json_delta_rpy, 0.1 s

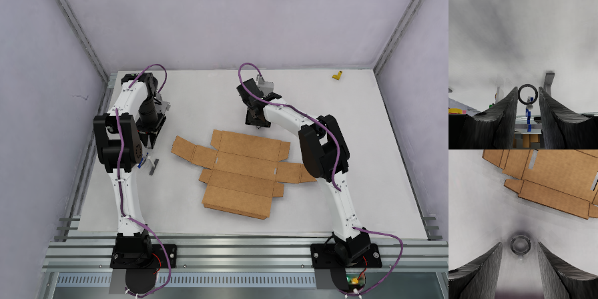R 483 -72 22, 57 -12 -81, -21 -98 0, 39. L 380 325 48, -15 5 -99, -27 -96 -1, 23. Camera -167 21 946, 50 4 -87, 0 -100 -4

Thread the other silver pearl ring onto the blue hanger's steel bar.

{"right": {"grip": 0.47}, "left": {"position": {"x": -2.2, "y": -0.8, "z": 0.1}, "rotation": {"roll": 0.0, "pitch": 0.0, "yaw": -1.2}, "grip": 0.00}}
